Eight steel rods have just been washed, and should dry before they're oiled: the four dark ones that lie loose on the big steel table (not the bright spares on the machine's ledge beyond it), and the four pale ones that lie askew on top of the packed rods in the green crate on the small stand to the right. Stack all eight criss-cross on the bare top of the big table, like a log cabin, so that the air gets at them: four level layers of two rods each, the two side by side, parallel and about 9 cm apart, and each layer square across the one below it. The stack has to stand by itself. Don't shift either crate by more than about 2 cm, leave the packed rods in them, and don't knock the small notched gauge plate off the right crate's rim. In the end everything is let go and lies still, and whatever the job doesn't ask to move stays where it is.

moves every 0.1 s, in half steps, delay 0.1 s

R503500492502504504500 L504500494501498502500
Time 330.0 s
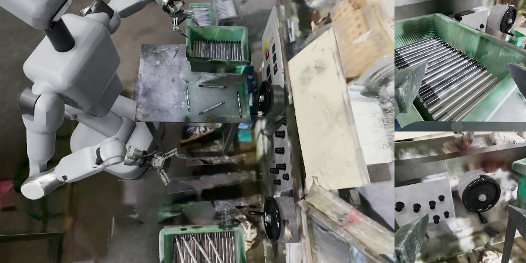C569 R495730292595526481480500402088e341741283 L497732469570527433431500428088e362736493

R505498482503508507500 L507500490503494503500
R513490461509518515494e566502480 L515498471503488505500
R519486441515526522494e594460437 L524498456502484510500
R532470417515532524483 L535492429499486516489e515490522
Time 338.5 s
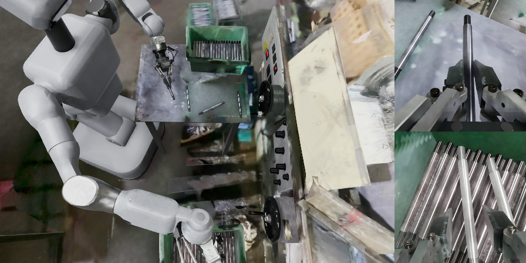C569 R520758217526590466412507452037e414684268 L465763405522562425409486462012e390689526

Re500490500 L498504501
R497498495
hold
hold
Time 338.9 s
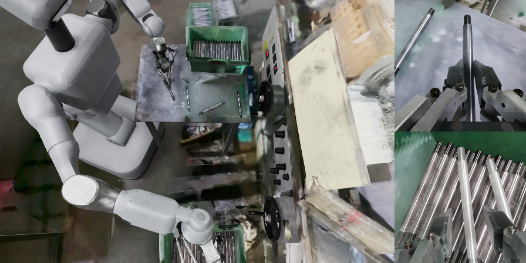C569 R520758217526590466412507452037e414683268 L465764405522562425409486462012e392688526

R499504503
R498506501
R500508500
R500510500
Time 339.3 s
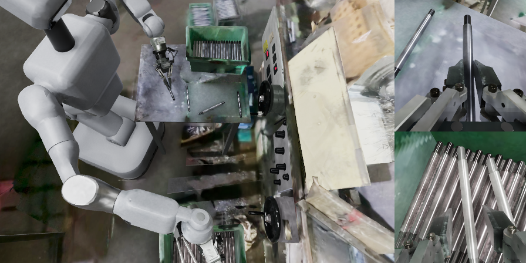C569 R520758217526590466412508452037e414683268 L465764405522562425409486462012e392688526

R498510501
R499510503
R501510502
R501510502
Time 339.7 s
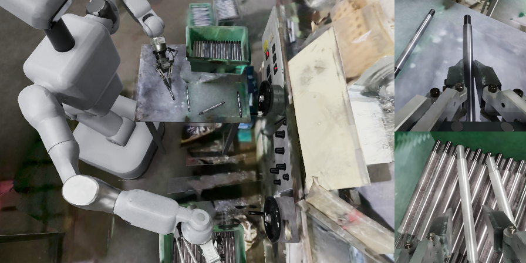C569 R520759217526590466412508453037e414683268 L465764405522562425409486462012e392688526

R499510503
R500500500
hold
hold
hold
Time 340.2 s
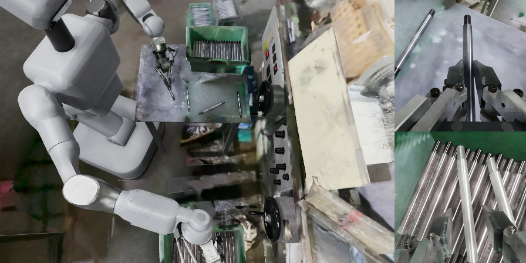C569 R520759217526590466412507453036e414684268 L465764405522562425409486462012e392688526

R501500502500500500464
R501500502500500500464
R501500502500500500475
R500500500500500500489
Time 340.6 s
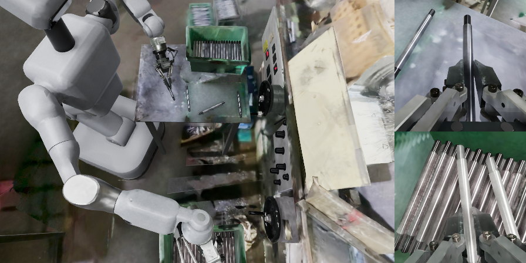C569 R520759217526590466412507453012e414683268 L465764405522562425409486462012e392688526

R500500500499500498489
R500500500499500498489
hold
hold
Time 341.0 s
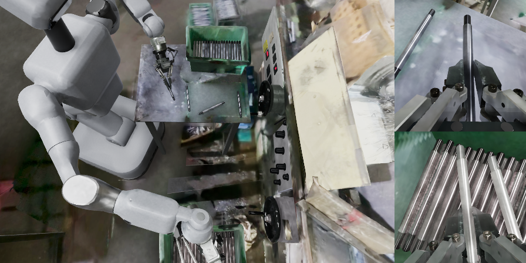C569 R520759217527590466412508452012e413683268 L465764405522562425409486462012e392688526

hold
R499490498 L508516483
R500480500 L515532466
R503454501 L514544463501500502490
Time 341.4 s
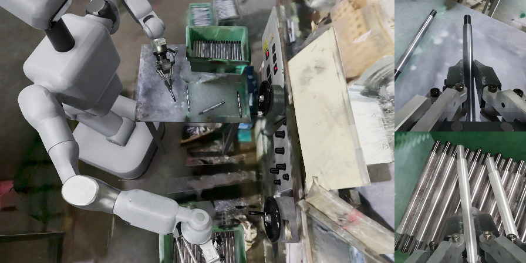C569 R520759217526590466412507453012e413683268 L466766403523562425409487461012e397687526

R503430501 L511550466
R505400502497496495490 L505542478
R505382502496494491490 L499532489
R497382526496488491490 L500520496
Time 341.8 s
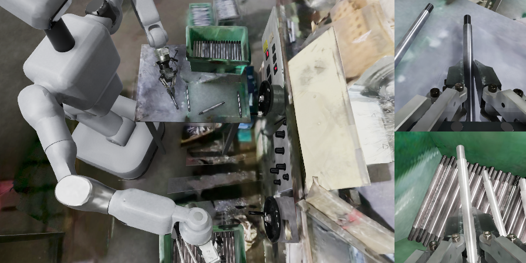C569 R519745217527590465413507451012e411678266 L469774397523562425409486461012e416686526

R489390552495484494490 L500510500
R478426585496472495490 L500504500503500501516
R472456606496464495490 L500500500500500500516
R462490613496452500490 L497498499500502500514
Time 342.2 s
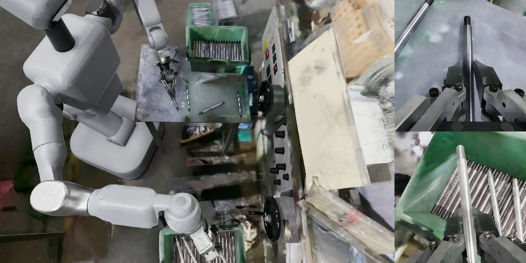C569 R516728229535587467421509439012e400672261 L469776397523563425409486460018e420685526

R463508619494444501490 L497500499500502500505
R462518617494442501490
R453522612493442503490e433368511
R443524606489442505490e443368524 L499498503
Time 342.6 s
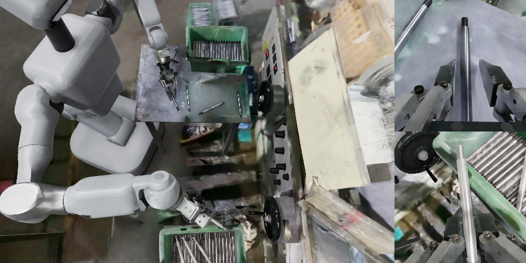C569 R509731256548586483455508411012e384661258 L469775396522562425409486461027e419685526

R439526606490444507490 L500492504
R443526610492446506490 L497480508
R448524612494446505490 L493470508
R450524616496444506490e489448525 L502460510500504500500
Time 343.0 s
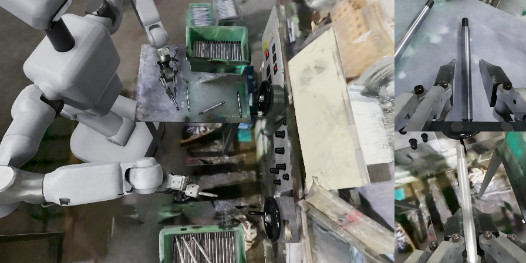C569 R500736276549587496489502401012e377645262 L468773398522563425409486461027e415686526

R450524616496444506490e497458521 L514454511502508499500
R450520611494446505490 L537456514514518496500
R449522614495444504490 L551458514526528494500
R448522617496440506490 L568462515533532491500
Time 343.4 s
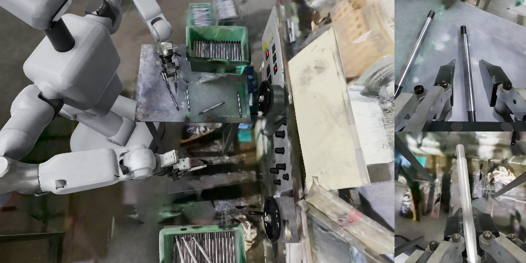C569 R490741298544589512529498404012e377638265 L471766401514568428405488470027e413687526

R449520618498440505490e526470523 L573466515534534488500
R449518618497440503490e534460531 L569478512531524490500
R446520611495440503490 L564488510525514493500
R446520611497438503490 L539504504516504497500
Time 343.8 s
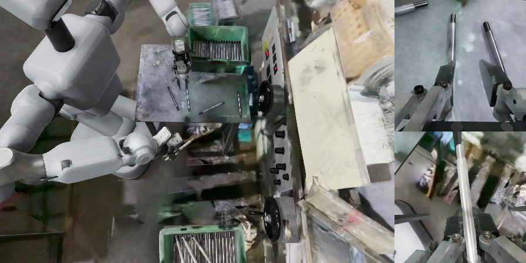C569 R479745324531591528571497430012e383633270 L484761404504584446401498490027e435680521

R447522613499436503490e557470537 L526514499510496498500
R448520612499436503490e564472543 L508518498506498499500
R442522608497436503490 L499516498
R446522611499436503490 L497510499
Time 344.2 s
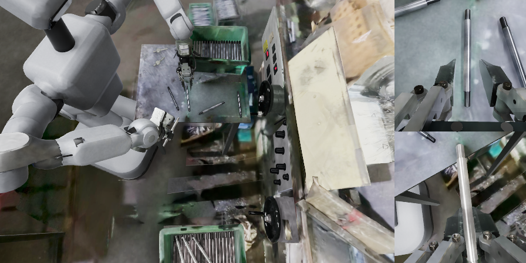C569 R469749344516592537593498464012e393629276 L488763403506586450401501489027e442677518

R444520612501434502490 L497506499
R446522611501434502490e579514538 L498502501
R449524609503436501490e586524542
R452528610505446502490
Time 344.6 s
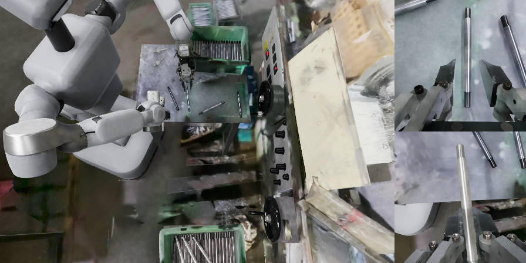C569 R458753365497592540599499511012e408629285 L488764403506587450401501489027e443677518

R452532602503454503490
R461536582502468504490
R470536563502482504490e557546522
R482530537503492501490e535546499 Le504488498
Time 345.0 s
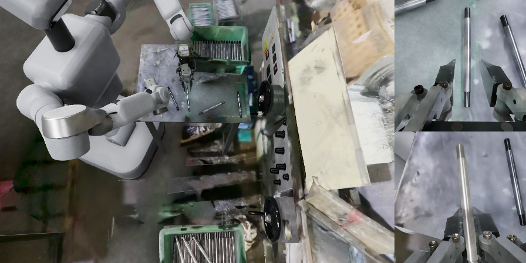C569 R450760383484591538592500538012e422633294 L488764403506587450401500489027e443677518

R489522525 Le504486498
R496512511
R496504506
R500500504
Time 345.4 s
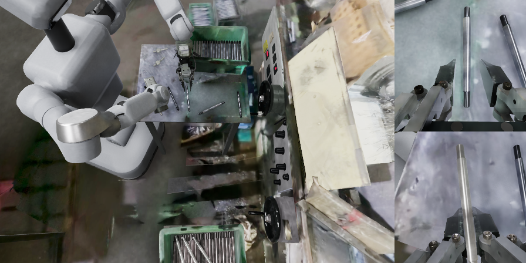C569 R448764386483591539592500540012e427639294 L488764403506587450401500489027e443676518

hold
hold
hold
hold
